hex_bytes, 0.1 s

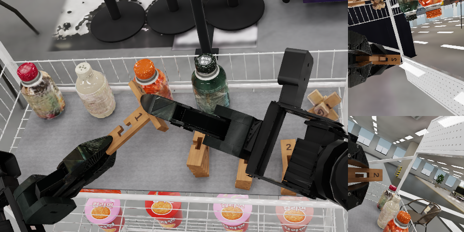R -136 526 419, -85 6 53, 29 89 36, 24. L -213 566 382, 84 -39 39, -26 -90 -34, 8. Camera 733, -16 79 59, 98 19 0

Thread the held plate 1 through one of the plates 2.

7FE8047FF7F17FF7F9FFF8077FD7FD800800800FFF
